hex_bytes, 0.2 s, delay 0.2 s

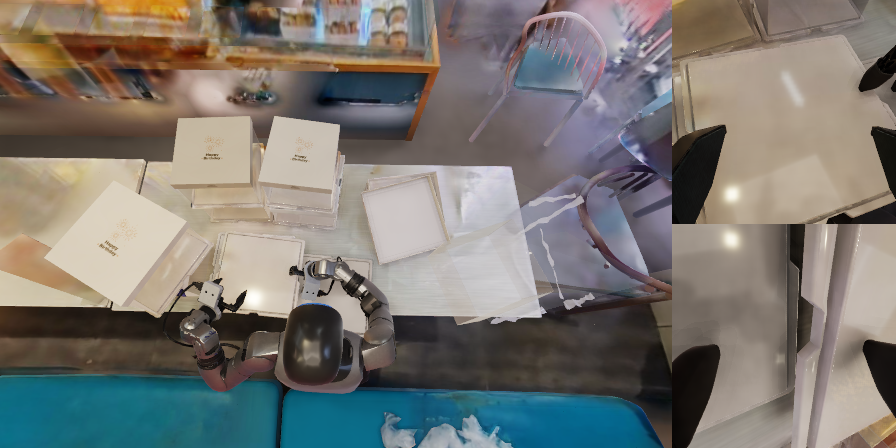R -107 1098 220, -44 89 4, -89 -45 8, 82. L -299 949 153, 36 57 74, 91 -4 -40, 82. Camera 1150, 1 94 35, 100 -1 0

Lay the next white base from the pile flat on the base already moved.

83085180275280E7FC007800800800800800800000
